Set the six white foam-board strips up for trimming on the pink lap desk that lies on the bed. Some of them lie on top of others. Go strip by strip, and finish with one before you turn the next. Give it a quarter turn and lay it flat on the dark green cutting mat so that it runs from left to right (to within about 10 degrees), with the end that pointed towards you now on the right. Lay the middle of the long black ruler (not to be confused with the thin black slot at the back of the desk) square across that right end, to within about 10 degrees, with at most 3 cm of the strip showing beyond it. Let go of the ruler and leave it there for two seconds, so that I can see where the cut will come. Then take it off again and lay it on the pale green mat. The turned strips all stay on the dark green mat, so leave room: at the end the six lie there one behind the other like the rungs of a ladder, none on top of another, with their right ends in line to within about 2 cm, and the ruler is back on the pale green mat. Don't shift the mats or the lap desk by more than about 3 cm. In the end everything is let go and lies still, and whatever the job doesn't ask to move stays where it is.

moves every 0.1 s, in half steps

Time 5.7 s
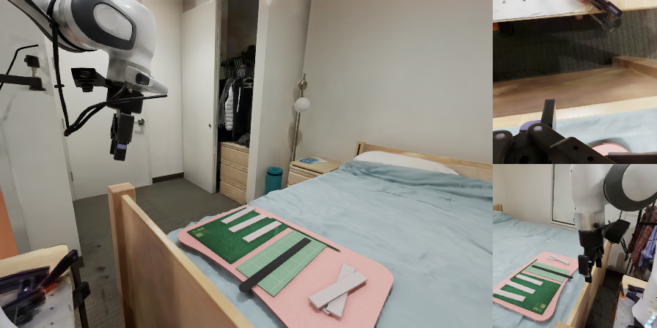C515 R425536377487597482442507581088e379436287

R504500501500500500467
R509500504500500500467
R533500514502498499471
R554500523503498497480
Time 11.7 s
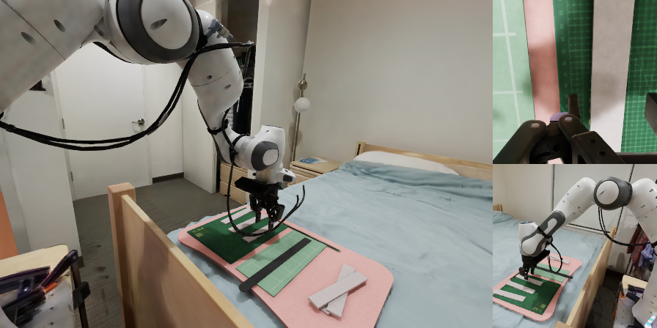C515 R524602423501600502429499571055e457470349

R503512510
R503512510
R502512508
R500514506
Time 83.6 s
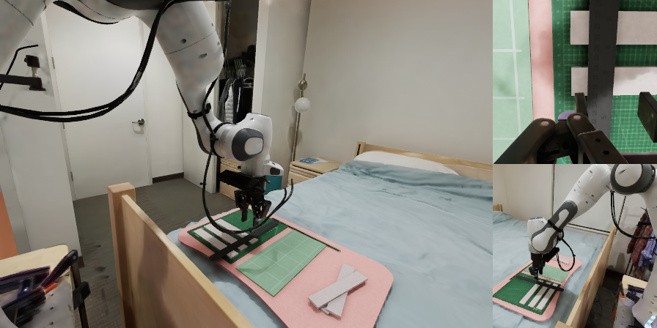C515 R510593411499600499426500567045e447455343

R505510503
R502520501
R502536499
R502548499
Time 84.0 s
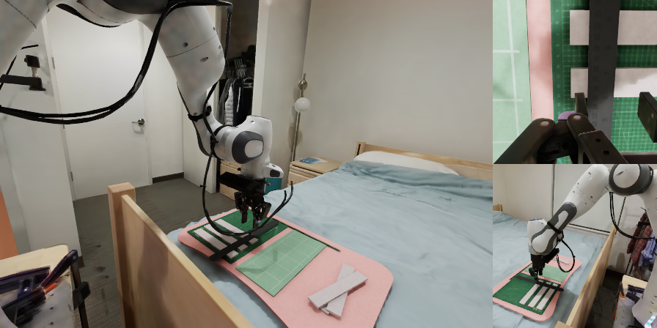C515 R510595411499600499426500567045e448456344

R504554499
R506556498
R508548498
R508538498
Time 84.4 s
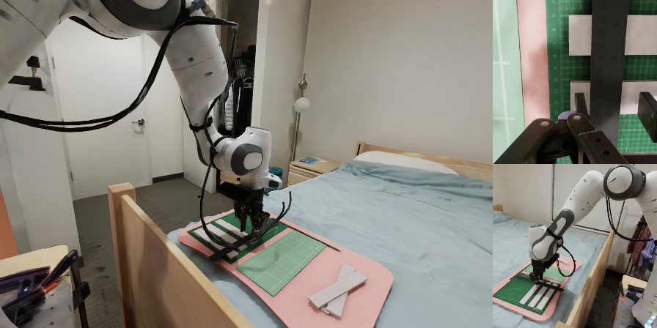C515 R509604411498600500426499567045e451461346

R508522500
R508512500
R508502500
R506500498
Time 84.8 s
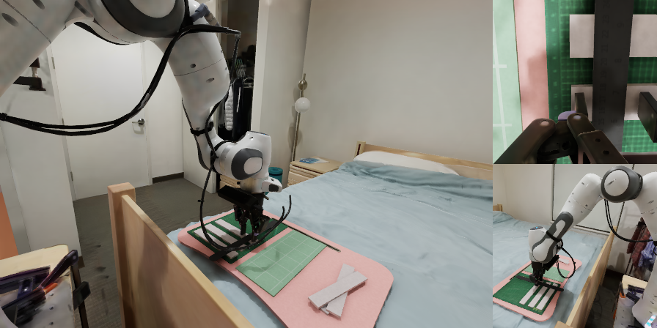C515 R510606411498600500426499568045e452462347

R506500498
R505500497
R503500497
hold
hold
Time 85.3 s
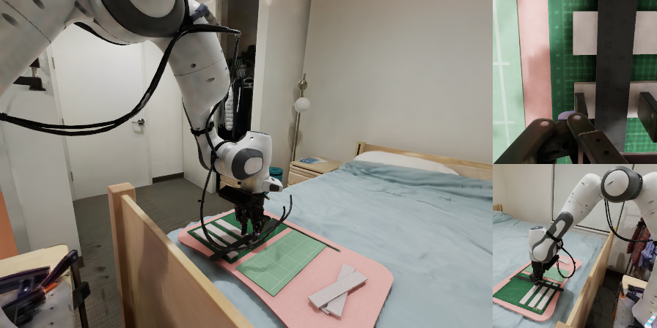C515 R510606411499600500426499568045e452462347

hold
hold
hold
hold
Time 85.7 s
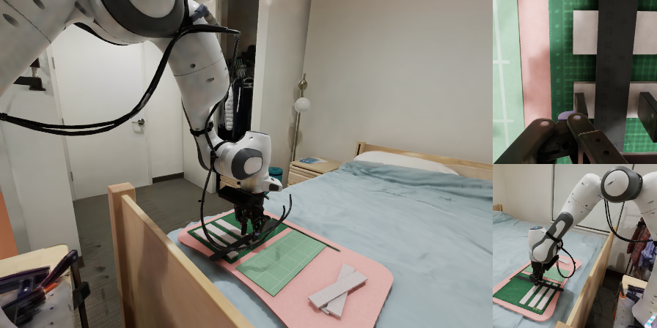C515 R510606411499600500426500567045e451462347

hold
hold
hold
R499500498501502498460
R499500498501502498460
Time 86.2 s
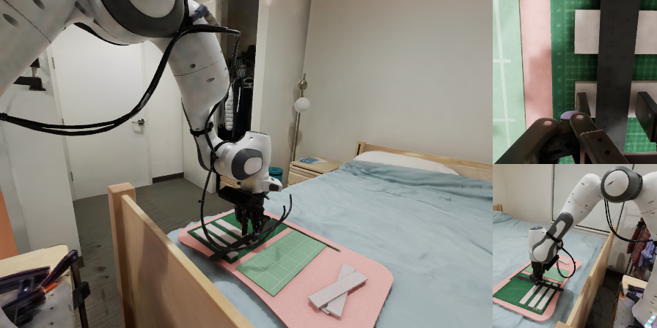C515 R511606411500600500425500567037e451462347

R498500499500502500460
R494500500500502500467
R492500500500502500473
R492500500500502500473
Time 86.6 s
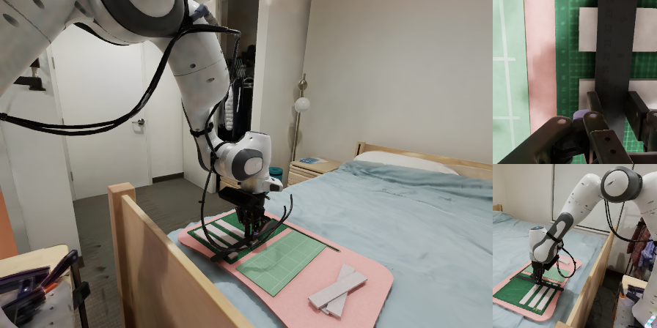C515 R511606411501600500426500567026e451462347

R492500500501500502473
R492500500
R492488500
R492474500
R500452494
